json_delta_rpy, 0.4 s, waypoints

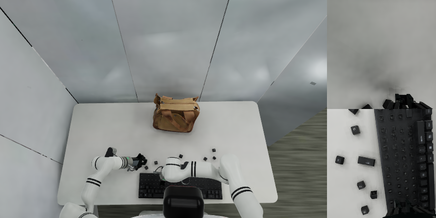R 237 80 55, 2 15 -99, -100 9 0, 15. L 328 179 30, 22 -47 -86, 82 -38 42, 16. Camera 67 53 1246, 43 2 -90, 2 -100 -1

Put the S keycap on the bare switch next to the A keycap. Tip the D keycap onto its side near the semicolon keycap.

{"right": {"position": {"x": -40.3, "y": 54.2, "z": -4.5}, "rotation": {"roll": 0.0, "pitch": 0.2, "yaw": 5.5}, "grip": 0.00}, "left": {"position": {"x": -28.7, "y": 63.3, "z": -4.0}, "rotation": {"roll": -10.3, "pitch": 26.6, "yaw": 29.6}, "grip": 0.15}}
